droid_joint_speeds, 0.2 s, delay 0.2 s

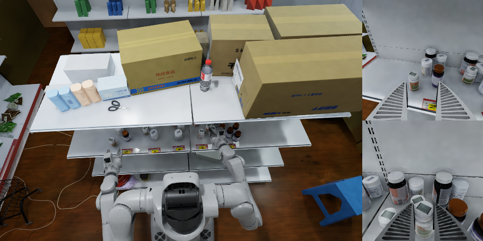R joints -72 -22 8 -141 35 -58 -15, 542 -247 108, 86 8 -50, 10 -100 0, 39. L joints 103 4 -39 -161 -37 50 5, 382 417 164, 86 19 -47, 21 -98 0, 62. Camera -159 4 1304, 55 -2 -84, -5 -100 -1

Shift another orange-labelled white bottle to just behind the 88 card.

[-0.26, -0.19, 0.04, -0.03, -0.02, 0.24, 0.28, 0.74, 0.00, 0.00, 0.00, 0.00, 0.00, 0.00, 0.00, 0.48]
